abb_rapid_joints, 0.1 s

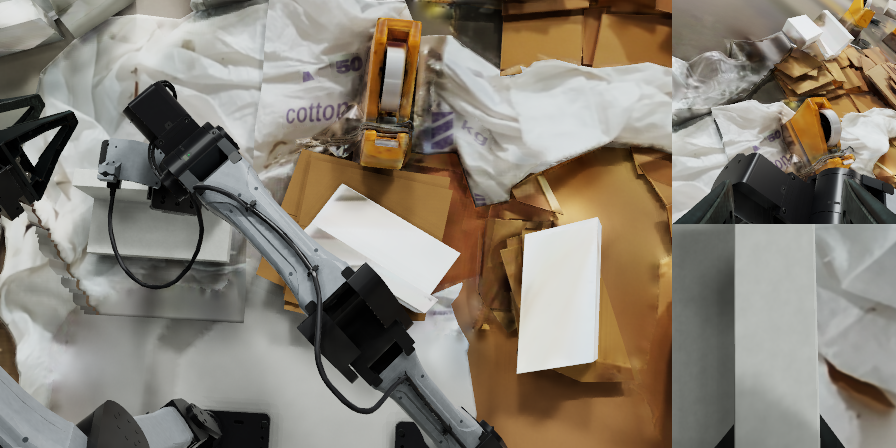R joints 46 142 131 -58 -20 -39, 347 259 93, -1 48 -87, 100 -1 -1, 23. L joints 41 94 120 -86 65 33, 331 277 430, 76 -54 -37, -41 -83 37, 48. Camera 148 2 983, 17 1 -98, 5 -100 0
T_ROB_R: MoveAbsJ [46.3,141.6,131.1,-57.8,-19.8,-38.8], vmax, fine, tool0;
T_ROB_R: g_MoveTo 22.5;
T_ROB_L: MoveAbsJ [40.9,94.3,119.9,-85.6,64.7,33.4], vmax, fine, tool0;
T_ROB_L: g_MoveTo 47.6;

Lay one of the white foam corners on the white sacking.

T_ROB_R: MoveAbsJ [46.3,141.4,127.6,-56.0,-20.0,-38.6], vmax, fine, tool0;
T_ROB_R: g_MoveTo 17.0;
T_ROB_L: g_MoveTo 48.0;
